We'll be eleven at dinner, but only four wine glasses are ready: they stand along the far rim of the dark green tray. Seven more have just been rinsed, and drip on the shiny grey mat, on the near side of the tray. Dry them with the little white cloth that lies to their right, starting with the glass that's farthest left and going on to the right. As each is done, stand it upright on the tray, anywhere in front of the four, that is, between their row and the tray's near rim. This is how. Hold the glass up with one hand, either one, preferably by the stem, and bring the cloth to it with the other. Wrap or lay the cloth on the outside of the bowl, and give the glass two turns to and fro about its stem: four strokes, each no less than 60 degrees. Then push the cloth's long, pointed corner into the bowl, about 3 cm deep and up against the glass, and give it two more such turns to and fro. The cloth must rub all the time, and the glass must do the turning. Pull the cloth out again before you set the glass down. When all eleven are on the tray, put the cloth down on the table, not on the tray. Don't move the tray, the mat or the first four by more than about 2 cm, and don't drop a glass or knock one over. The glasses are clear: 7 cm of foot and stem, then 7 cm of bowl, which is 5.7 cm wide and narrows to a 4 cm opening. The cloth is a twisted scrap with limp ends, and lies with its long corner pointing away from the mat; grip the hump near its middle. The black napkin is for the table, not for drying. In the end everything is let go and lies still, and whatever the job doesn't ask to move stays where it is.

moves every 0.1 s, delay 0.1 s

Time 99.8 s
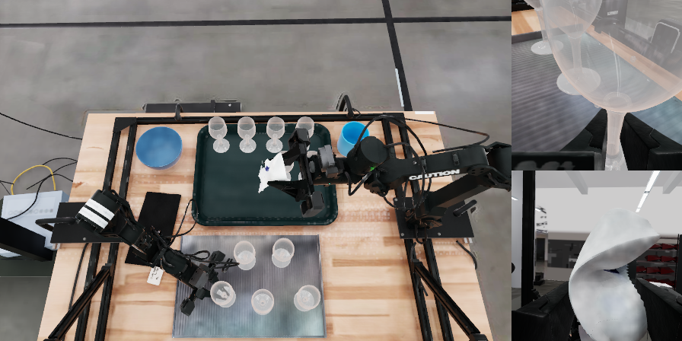C565 R504657326404475484485497599040 L481750276581535453450501414008

L500500500500500500493
L498496503
L496493506
L493486513500496500493
L491481518500493500493
L489471528500491500493
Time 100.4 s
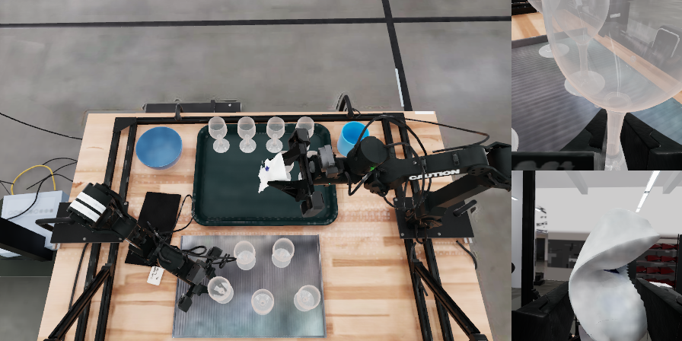C565 R504657326404475484485497599040 L479746280583535456452502412008

L489463535500490501493
L492460538500490501493
L496459538500491500493
L500457537500491500493
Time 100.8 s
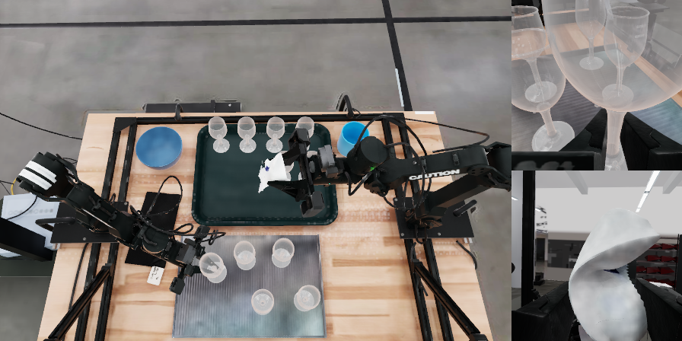C565 R504657326404475484485497599040 L476731293588535467464501407008

L503456535501491500493
L507455534501491500493
L510455535500491500493
L513455534500491500493
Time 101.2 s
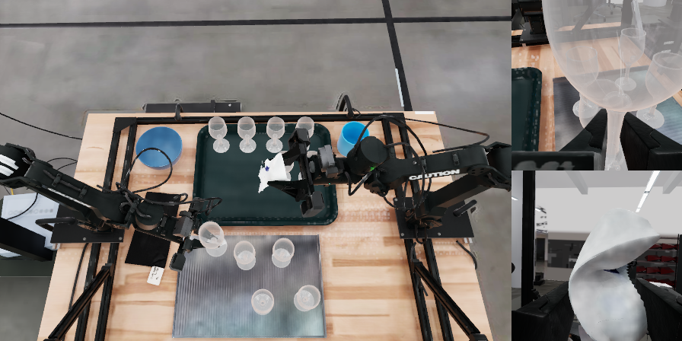C565 R504657326404475484485497599040 L478714307591535479477501403008

L514456533500491500493
L516455532500491499493
L518456532500491499493
L521456531500491500493
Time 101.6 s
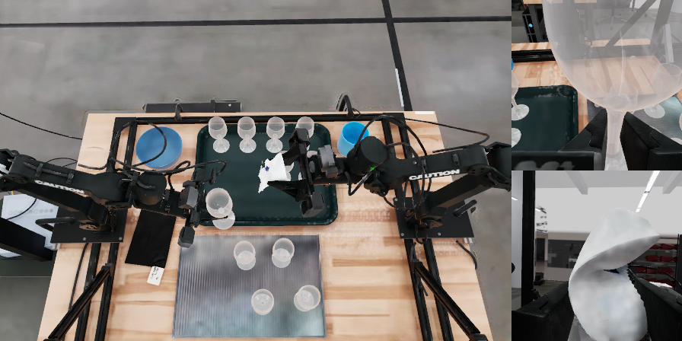C565 R504657326404475484485497599040 L484696321593535490489501401008

L522457530500491500493
L513474518500494500493
L504491507
hold
